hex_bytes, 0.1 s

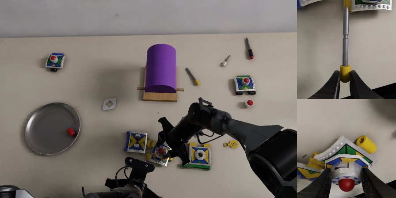R 28 824 199, -45 86 -22, 45 1 -89, 39. L -58 808 81, 3 97 25, 95 5 -32, 12. Camera 872, -2 90 43, 100 3 0

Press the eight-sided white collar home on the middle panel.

800800800800800800FFF8088057FC800800800FFF
